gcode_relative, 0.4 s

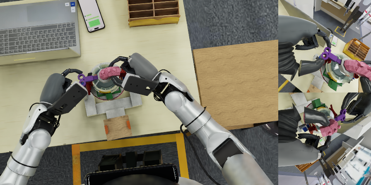R 404 5 283, 2 96 -27, 100 -1 3, 25, tips 66 97 113, 67 125 144, 46 91 76, 21 106 83, 1 113 79. L 388 105 259, 19 -76 -63, -97 -22 -2, 30, tips 58 -112 95, 60 -154 127, 32 -104 59, 13 -114 66, -8 -116 61. Camera 140 -43 1233, 20 -2 -98, -12 -99 0

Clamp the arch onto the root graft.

T1 G91 G1 X0.0 Y0.0 Z0.0 A0.0 B0.0 C0.0 S0.0
T2 G91 G1 X0.7 Y-3.1 Z0.0 A0.0 B0.0 C0.0 S0.0
